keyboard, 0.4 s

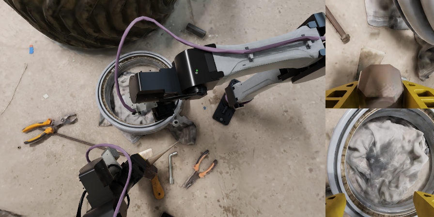R -34 528 134, -39 92 4, -35 -19 92, 73. L -90 608 -60, 20 89 41, 63 -44 64, 41. Camera 723, 0 98 20, 100 0 0

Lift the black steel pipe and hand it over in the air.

R> d2 f13 w84 k2 e9 l2 L> a6 f6 k1 e19 j8 x41
